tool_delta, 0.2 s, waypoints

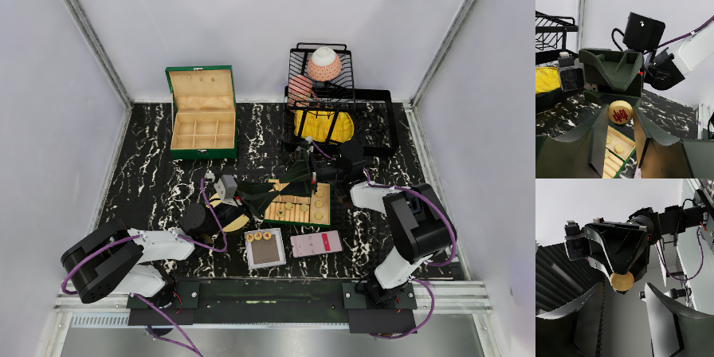R 32 717 400, -99 -1 -12, 2 97 -23, 44. L 2 706 383, 81 -33 48, 44 -21 -88, 25. Camera 950, -1 86 51, 100 1 0

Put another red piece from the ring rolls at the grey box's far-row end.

R514507471491505500501 L492501484500490505489
